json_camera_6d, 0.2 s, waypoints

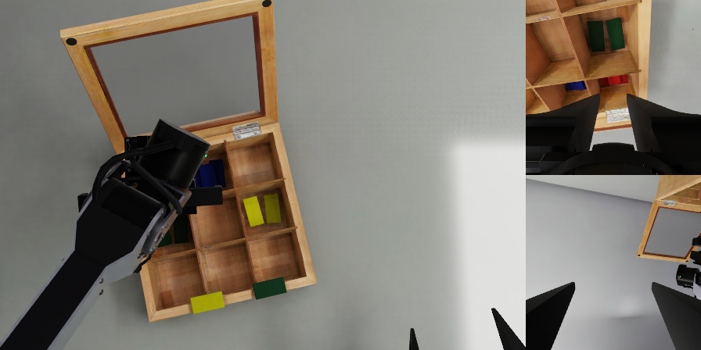R 209 168 635, -24 -95 20, -97 25 4, 88. L -139 19 770, -10 -11 99, -99 6 -9, 33. Camera 869, 4 -17 -98
{"right": {"position": [0.209, 0.168, 0.635], "rotation": [0.094, 0.185, 0.978, -0.967, 0.251, 0.045], "gripper": 0.088}, "left": {"position": [-0.139, 0.019, 0.770], "rotation": [0.046, 0.992, 0.118, -0.994, 0.058, -0.095], "gripper": 0.033}}

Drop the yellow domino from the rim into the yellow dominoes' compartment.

{"right": {"position": [0.209, 0.168, 0.635], "rotation": [0.094, 0.185, 0.978, -0.967, 0.251, 0.045], "gripper": 0.088}, "left": {"position": [-0.112, 0.065, 0.756], "rotation": [-0.399, 0.917, 0.000, -0.915, -0.398, -0.066], "gripper": 0.033}}
